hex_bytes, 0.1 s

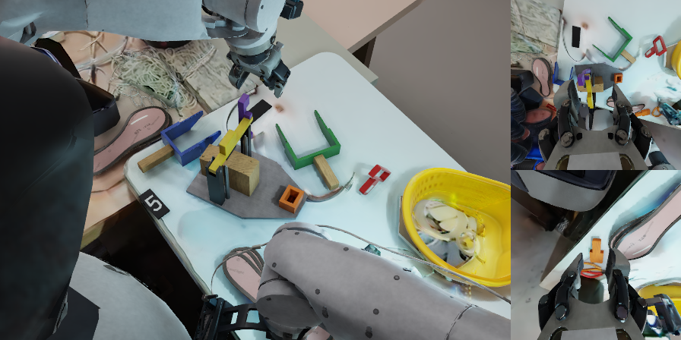R 40 838 210, -4 99 -12, 19 13 97, 39. L 13 725 631, 13 97 20, 86 -1 -51, 60. Camera 986, 0 84 54, 100 0 0

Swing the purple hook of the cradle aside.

800800800800800800B207BB83883C81175A7D5868
